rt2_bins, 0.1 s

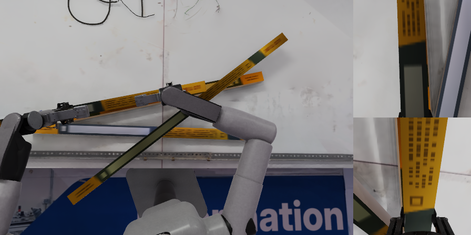R 505 -209 133, 23 -15 -96, 96 -14 25, 43. L 565 227 137, 22 -21 -95, -96 15 -25, 42. Camera 305 -100 1085, 9 -10 -99, -34 -94 6

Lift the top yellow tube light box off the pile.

0 129 135 116 130 140 129 124 127 136 117 129 140 129 126
